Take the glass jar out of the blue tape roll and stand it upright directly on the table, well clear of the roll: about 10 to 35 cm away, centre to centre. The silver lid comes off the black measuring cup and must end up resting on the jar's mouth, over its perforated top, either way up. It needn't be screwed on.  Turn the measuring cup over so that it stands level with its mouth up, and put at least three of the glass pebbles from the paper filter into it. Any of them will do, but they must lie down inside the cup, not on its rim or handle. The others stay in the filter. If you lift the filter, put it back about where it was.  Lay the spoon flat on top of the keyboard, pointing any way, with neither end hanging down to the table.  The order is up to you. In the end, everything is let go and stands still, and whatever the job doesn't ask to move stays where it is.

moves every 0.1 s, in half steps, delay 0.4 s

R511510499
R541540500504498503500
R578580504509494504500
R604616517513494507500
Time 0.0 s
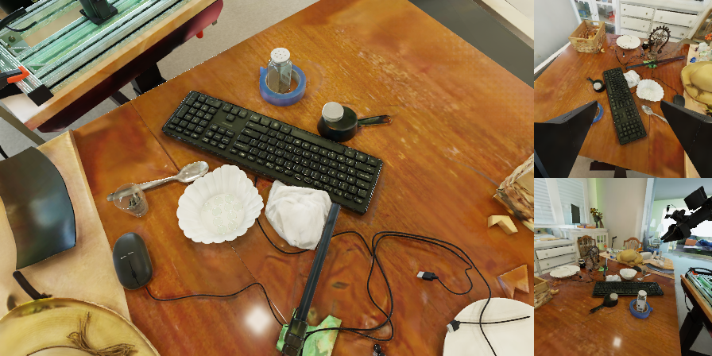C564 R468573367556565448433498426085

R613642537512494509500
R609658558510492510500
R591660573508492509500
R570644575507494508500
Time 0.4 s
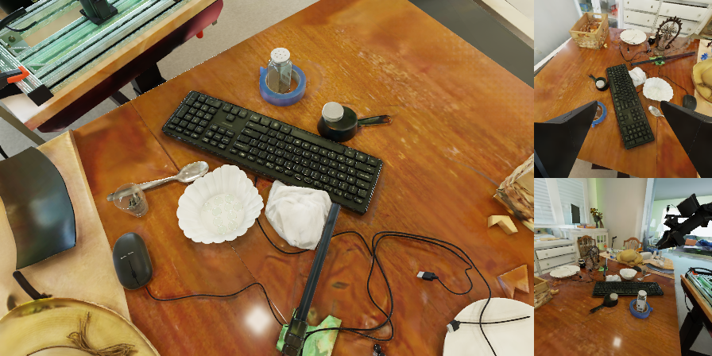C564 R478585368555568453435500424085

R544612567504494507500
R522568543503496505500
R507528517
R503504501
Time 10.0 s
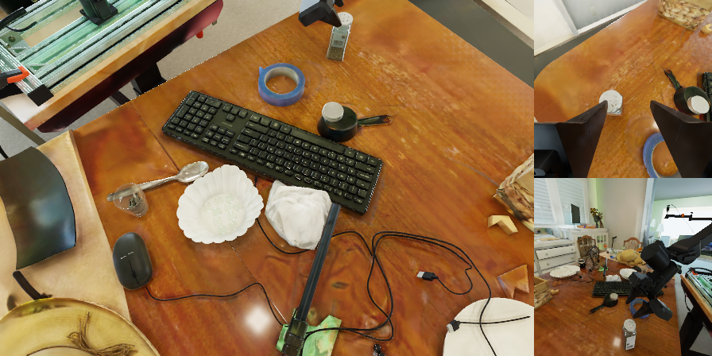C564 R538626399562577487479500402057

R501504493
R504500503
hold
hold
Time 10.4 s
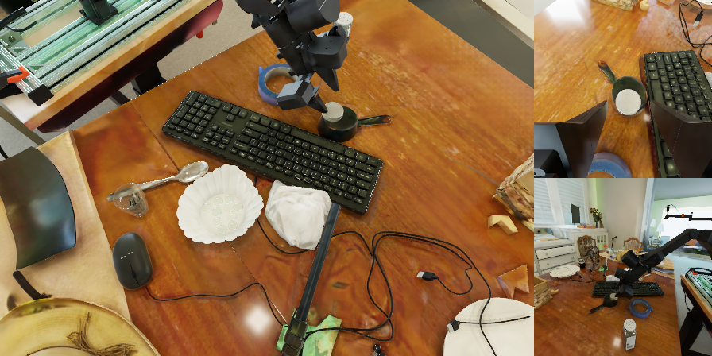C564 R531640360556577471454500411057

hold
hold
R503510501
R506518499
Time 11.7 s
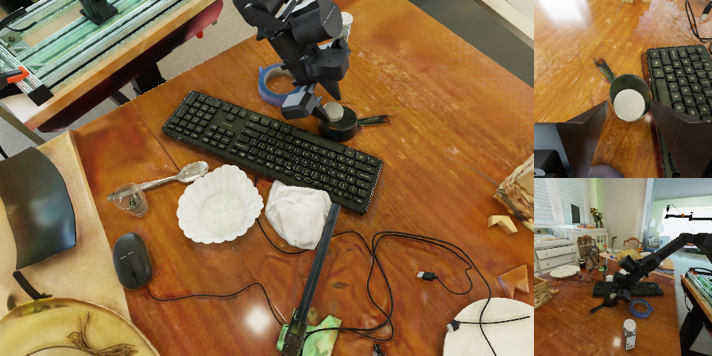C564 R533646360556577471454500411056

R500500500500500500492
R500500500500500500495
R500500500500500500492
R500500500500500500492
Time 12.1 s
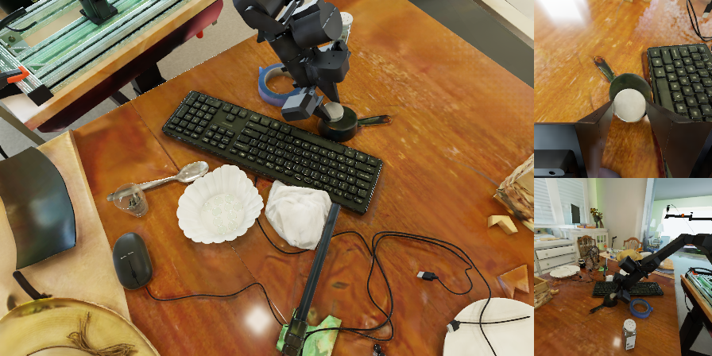C564 R533647360557577471454500411042

R498500501500500500495
R500500500500500500492
R500500500500500500495
R502498499499500498495
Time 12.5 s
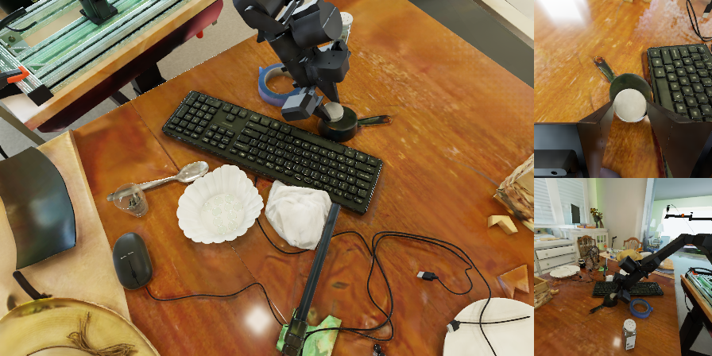C564 R533647360557577471454500411040

R500490500500500500495
R498476501500500500506
R500468500
R500468500
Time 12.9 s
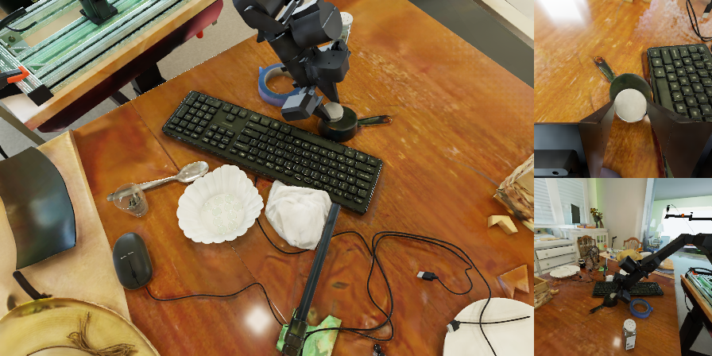C564 R533647360557577471454500411039

R500478500
R500490500
hold
hold
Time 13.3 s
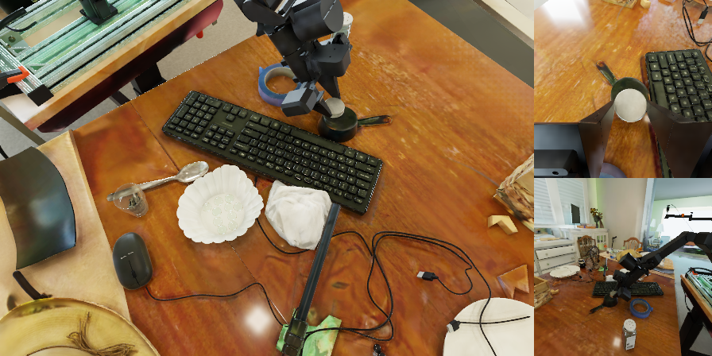C564 R533643360557577471454500411039

hold
R508492523499496498500
R527472581495484491500
R543448655492470482500
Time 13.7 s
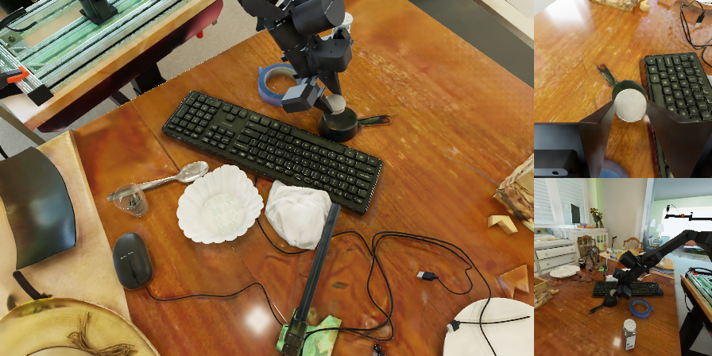C564 R533641360557577471454500411039

R541434704490460474500
R522432715492458473500
R503442684495464475500
R494462620497478483500
R495486549499492494500
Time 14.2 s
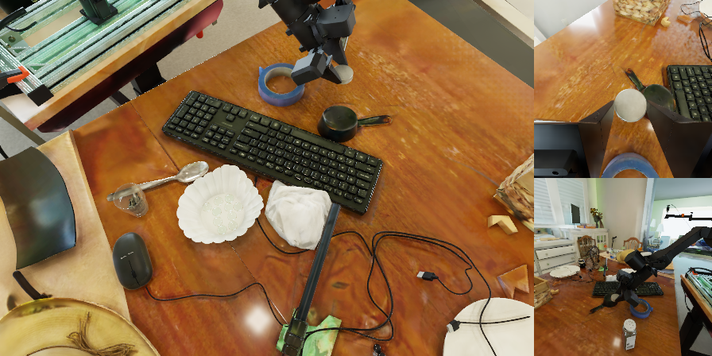C564 R539633380567571476467500406039

R498496508
hold
hold
hold
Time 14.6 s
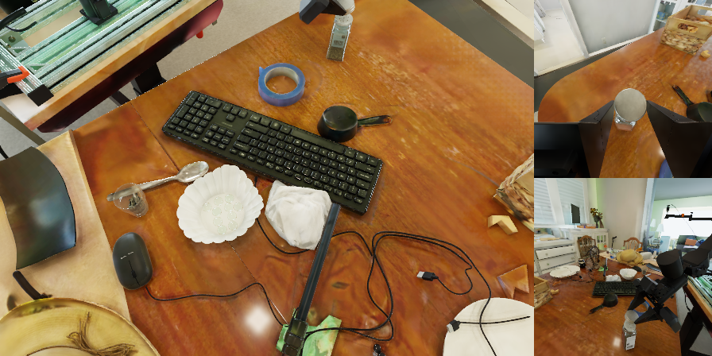C564 R540623412580559490488500401039

hold
R501512502
R500524500
R500530500
R500528500
R500520500
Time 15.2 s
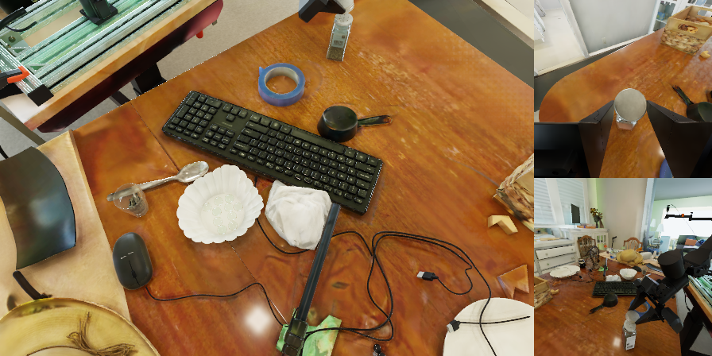C564 R540623412580559490488500401039

R506514499
R515506498
R512504498502500512500
R506506499504500528500
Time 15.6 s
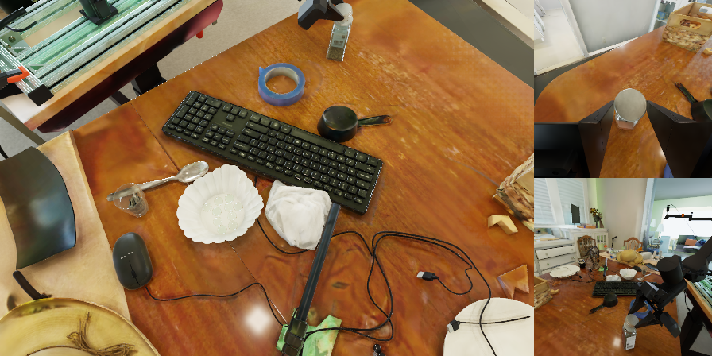C564 R540628412580559490488499401039

R502508499505500534500
R500508500503500535500
R498510501503500521500
R498508501502500508500
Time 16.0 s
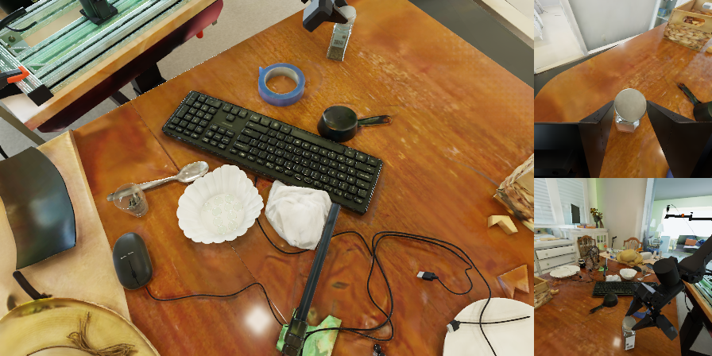C564 R542629411577564490488500401039

R497508499500500500519
R497504499500500500519
R500500500500500500512
hold
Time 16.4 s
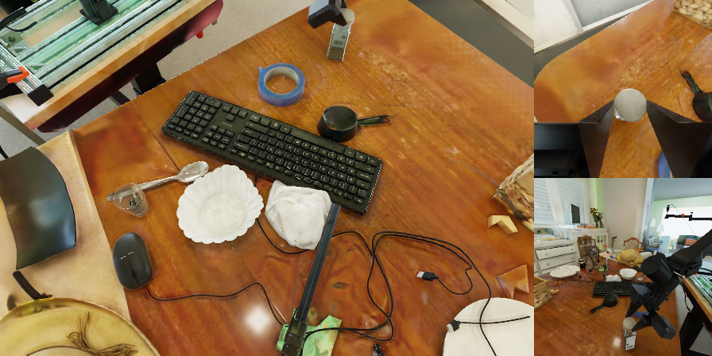C564 R542631411563577492488500401039

hold
hold
hold
R500490500500500500514
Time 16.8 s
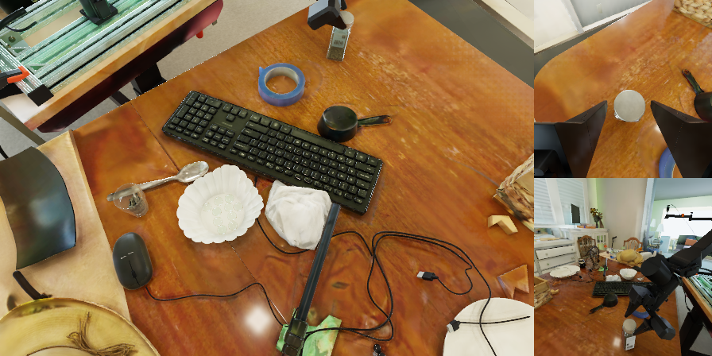C564 R542631411563577492488500401058

R497478499500500500514
R500468500500500500507
R501468502
R500476500
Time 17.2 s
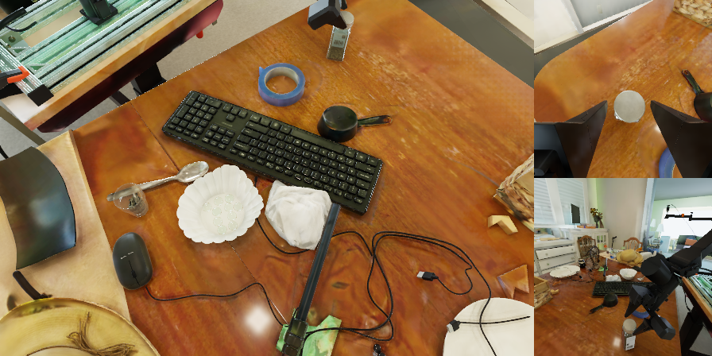C564 R542631411563577492488500401062

R500478500500500500514
R500472500500500500514
R500466500499500498506
R500468500
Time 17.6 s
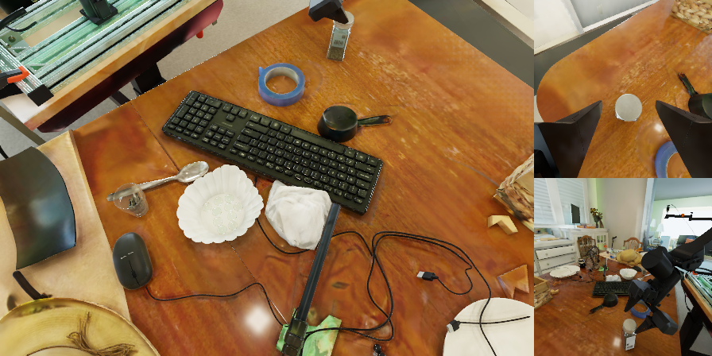C564 R542626411563577492488500401072

R500476500
R500488500
hold
hold
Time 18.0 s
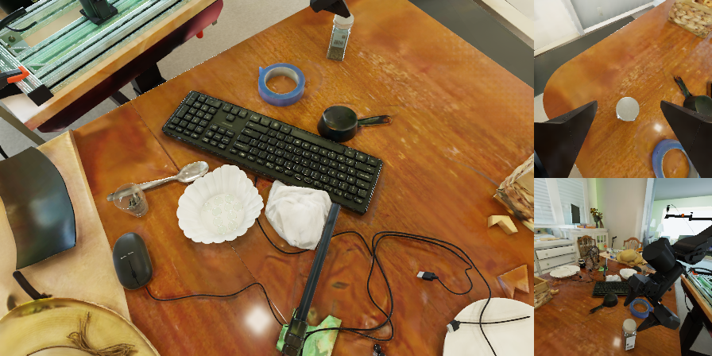C564 R542621411563577492488500401085

hold
R503504489499498503500
R509518456498494505500
R513540413497486511500
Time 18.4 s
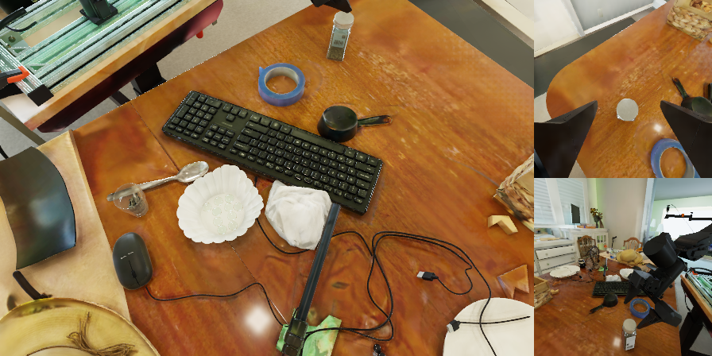C564 R542619411564577492488500401085

R509558373496480514500
R498568350498476513500
R485574339499474510500
R472572344500476504500
R462564363501480502500
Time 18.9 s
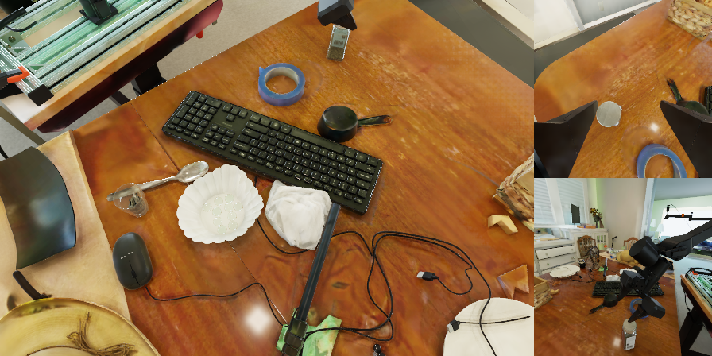C564 R544624399560580495494498400085

R463552393502484499500
R474532437502490499500
R492510477
hold
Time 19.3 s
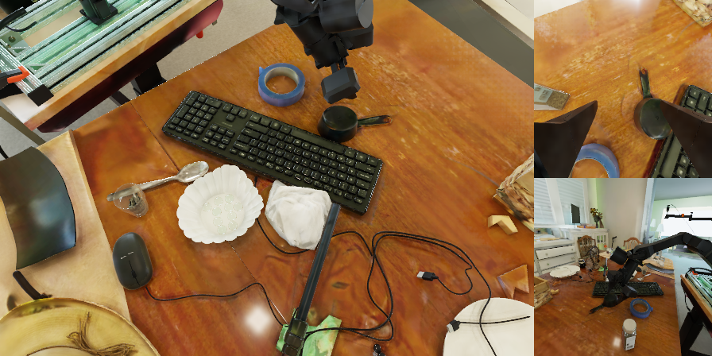C564 R540638368556583505510499401085

hold
hold
hold
hold
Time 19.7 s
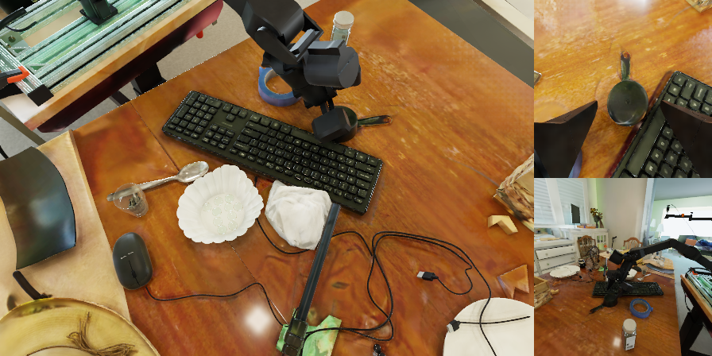C564 R536644357556582509516500401085

R502512503
R503524501
R505530504
R504522503
R504518503
R504518500
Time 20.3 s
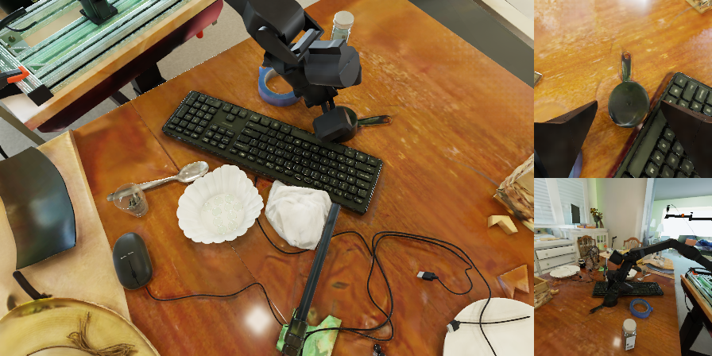C564 R536645357556582509516500401085

R503518501
R503518501
R503514501
R502514499
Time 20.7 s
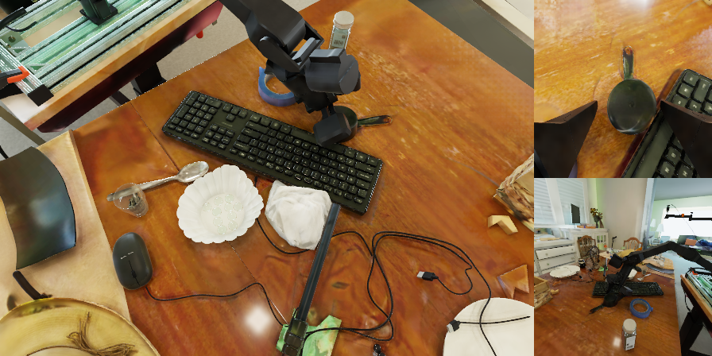C564 R537650358556582509516500401085

R502510499
R502508499
R502504499499498498495
R500502500499498498495
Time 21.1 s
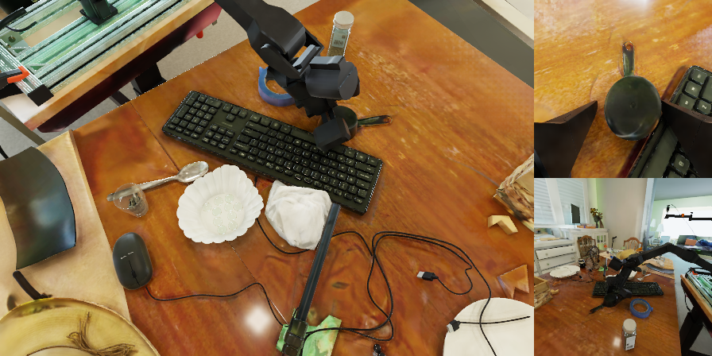C564 R537653358556582509516500401085

R500500500500500500492
R501500502500500500492
R500498500500500500492
R498502501500500500492
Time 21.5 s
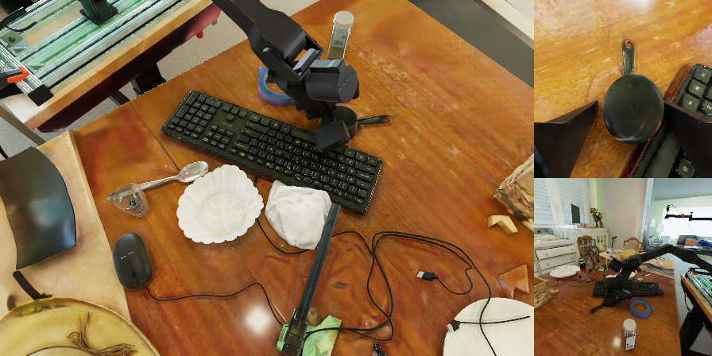C564 R537654358556582510517500401080

R500498500500500500495
R500500500500500500492
R502500499500500500495
R500500500500500500495
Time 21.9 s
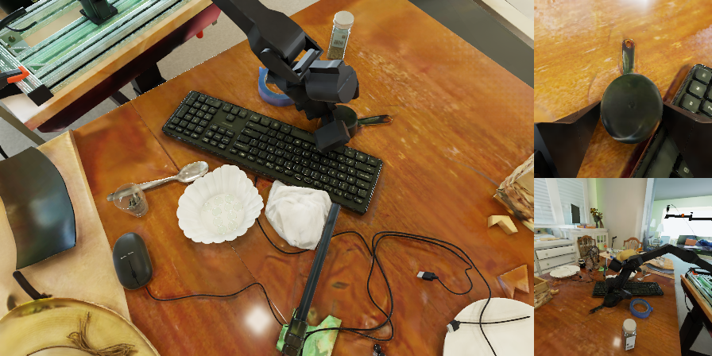C564 R537654358556582510517500401073

R500488500500500500506
R498478501
R500468500
R502474499
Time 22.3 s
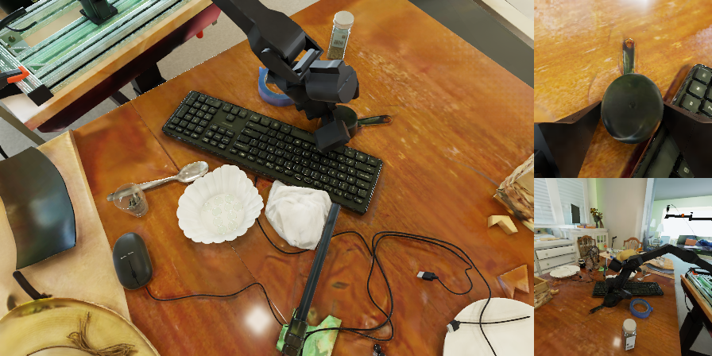C564 R537654358556582510517500401071

R500488500
R500496500
hold
hold
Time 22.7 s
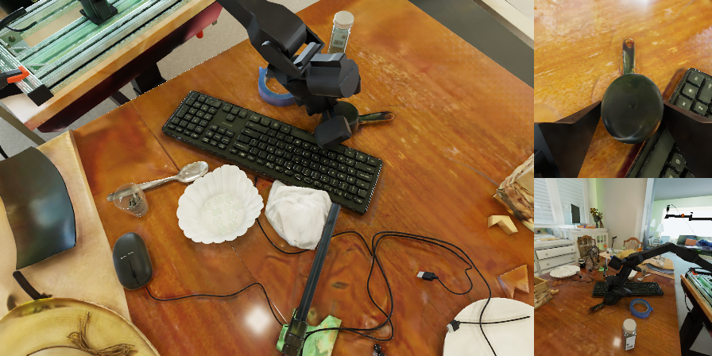C564 R537651358556582510517500401071

hold
R503498498
R507500496498504497500
R515498494494508494500
R520498491493512492500
R526494490491514489500
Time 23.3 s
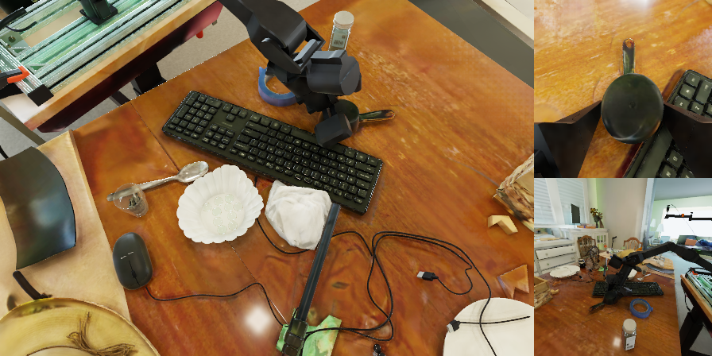C564 R537650358556582510517500401071

R530492488491516484500
R533490489489518481500
R534486490490520478500
R535478492491522475500
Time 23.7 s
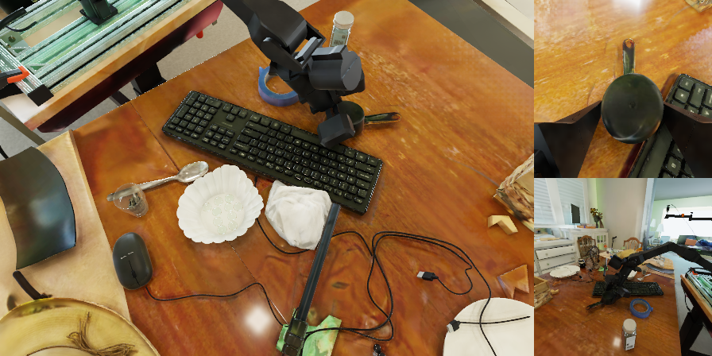C564 R540650357560580503511496401071

R533472493493524472500
R529468495494524469500
R524464498496522468500
R520460503497522467500
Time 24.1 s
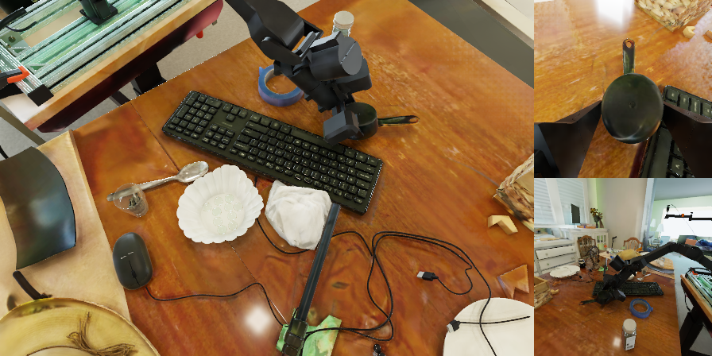C564 R547648354570571489497488401071

R515458503499520466500
R510458506500518468500
R507458508501516469500
R503460510502514471500
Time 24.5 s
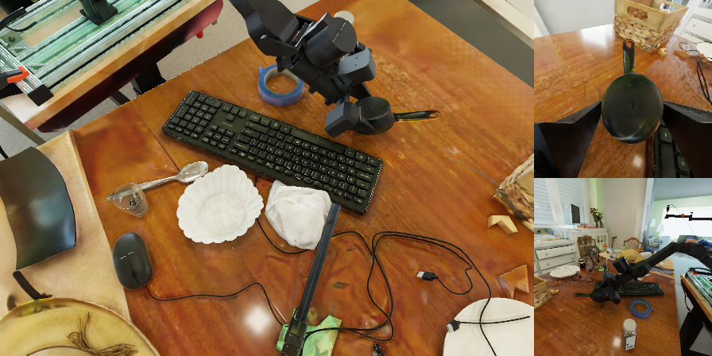C564 R552641353580555475478487403071

R499464510501512474500
R497470506502510478500
R496478505500506484500
R497488504501504490500
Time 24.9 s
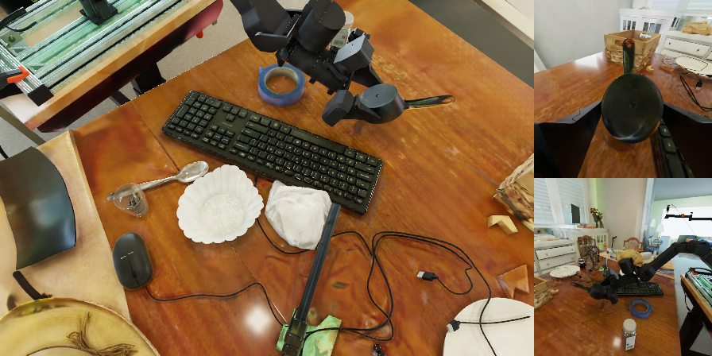C564 R555633354586536464464493407071

R499496503
hold
hold
hold
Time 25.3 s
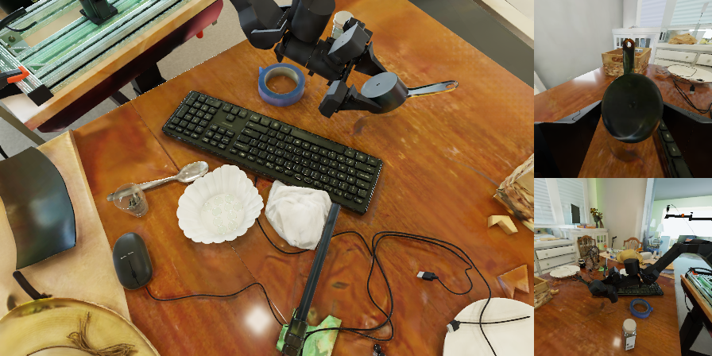C564 R554628356588525459458499409071

hold
R501498502538508481508
R500498500578518463500
R499502498600522453500
R500500500600522453500
R502500499597522452500
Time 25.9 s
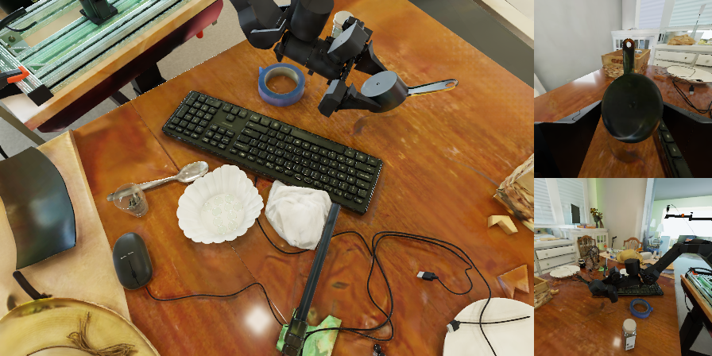C564 R554628356588524458456503410071

R502500499599524451500
R500500500600524453500
R500502500598522454500
R500502500598522454500
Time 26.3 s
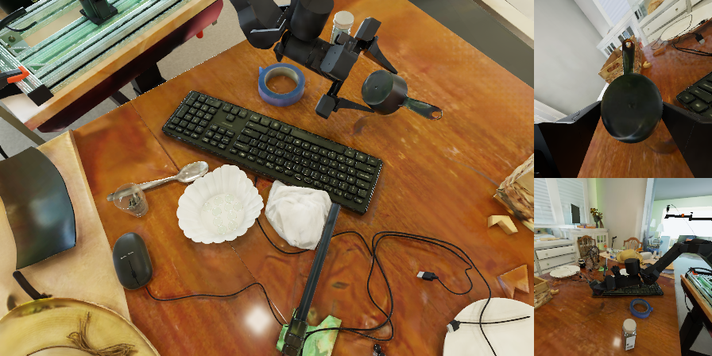C564 R554628356588524459454568442072

R500500500597522452500
R500500500599522451500
R500504500600522453500
R500502500598522454500
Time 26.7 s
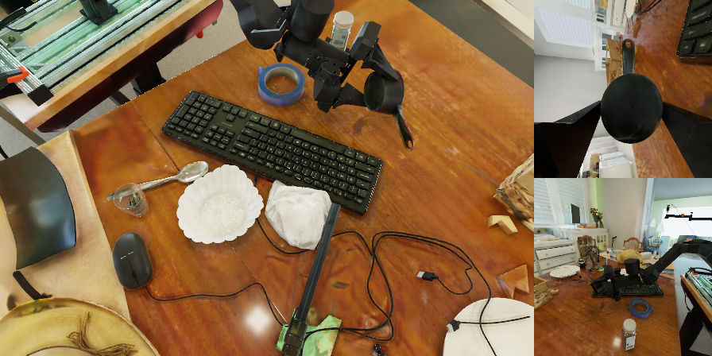C564 R554628356588524458477597509072

R500502500598522454500
R500502500600524453500
R500502500600524453500
R500512500560514476500
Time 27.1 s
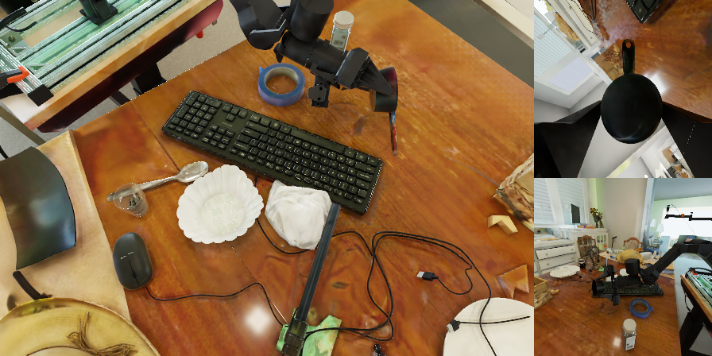C564 R555627356588524459514570570072

R499522498521504497500
R490524503503498514500
R482520508508500518500
R477522513511500519500
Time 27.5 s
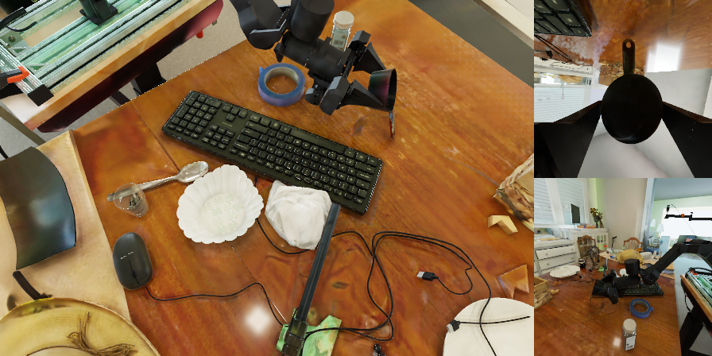C564 R555627356588525459541506591072

R484520509507500512500
R485522506507500512500
R482522508507500517500
R479526512509500520500
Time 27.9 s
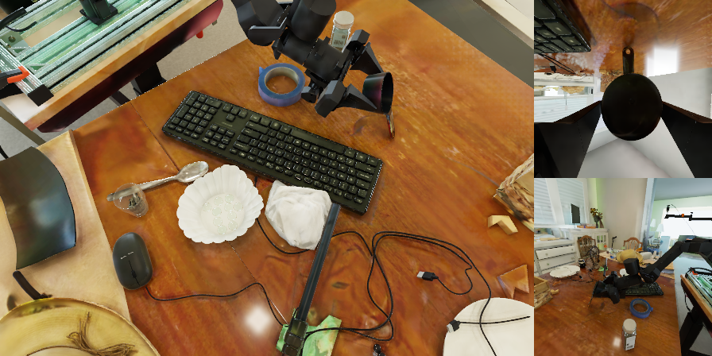C564 R552630357585533460542503591072

R485518506506500515500
R488520507508500514500
R485524506509500516500
R482526508508500518500
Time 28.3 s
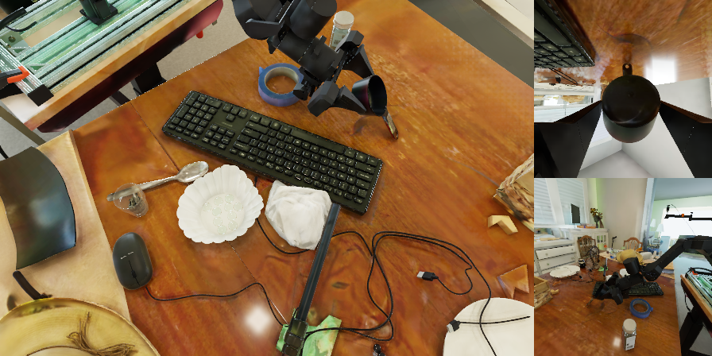C564 R549634359581544462542502591072

R488520507505500513500
R490518506505500513500
R490522506508500514500
R486530508510500517500
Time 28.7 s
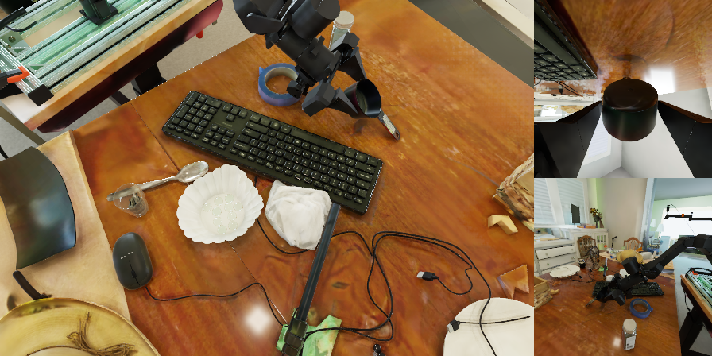C564 R546638360576554464541502591072

R491520505507500512500
R490520503505500513500
R490526503507500517500
R490534506509500520500
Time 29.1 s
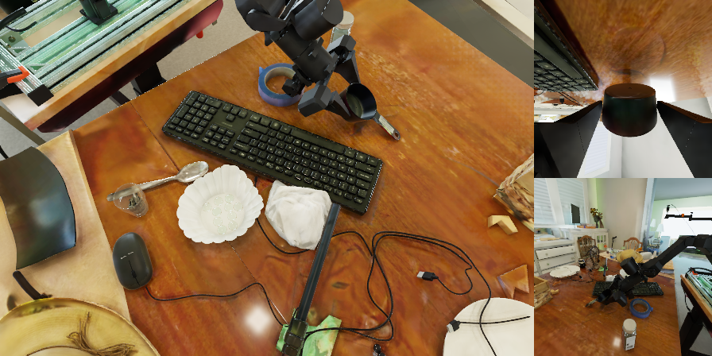C564 R543642361570563467541502591072

R493524504507500512500
R495516503507500512500
R495518503508500514500
R489520504507500517500
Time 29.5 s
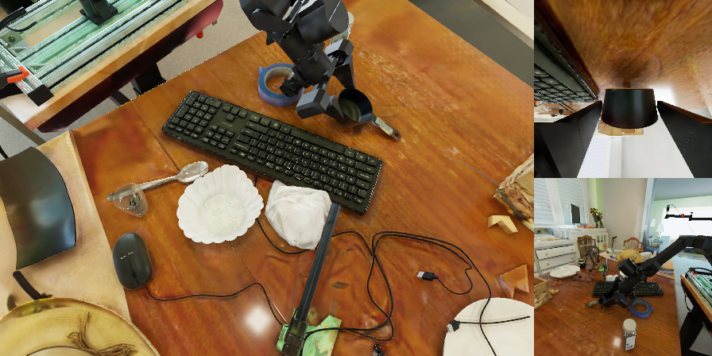C564 R541646362563571470541502591072

R485524506507500517500
R488518507506500510514
R495508503502500503514
R498504501500500500509
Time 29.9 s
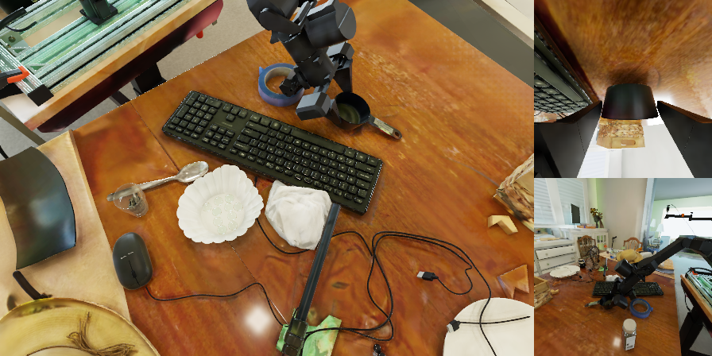C564 R540649363556578473541502591072

hold
hold
hold
hold
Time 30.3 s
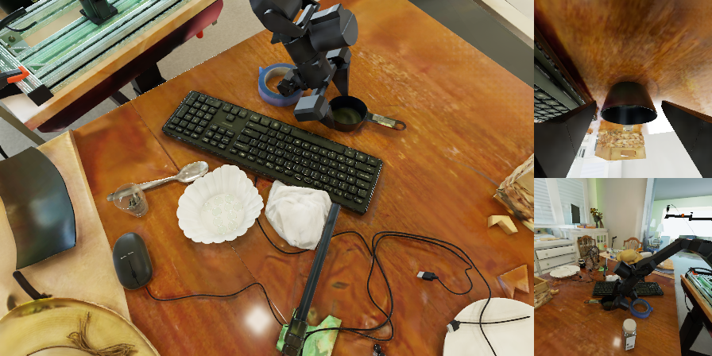C564 R538652364552582476541501591087

R500488500
R500476500
R500470500
R500470500
R500478500
R500478500500500500495
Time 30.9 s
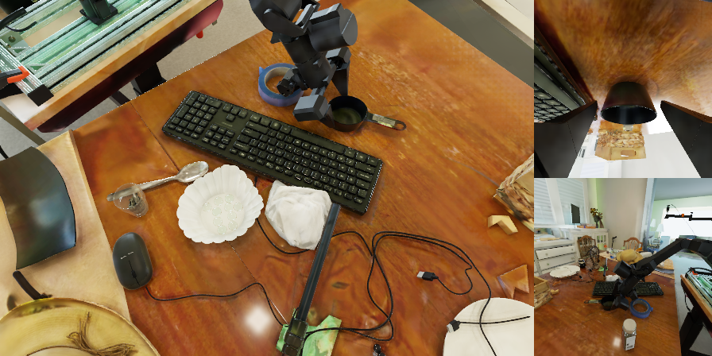C564 R538651364552582476541501591086

R498474501500500500495
R498468501500500500495
R500478500500500500495
R500492500476464511495
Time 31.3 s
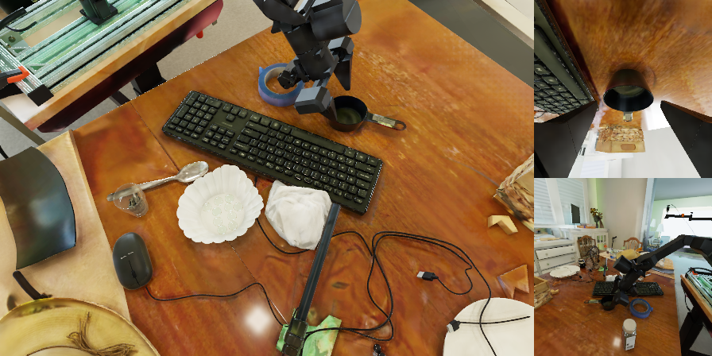C564 R538645364552582476541501591084

R500500500451428523495
R501500502439410530495
R499502498441412529495
R500500500441412529495
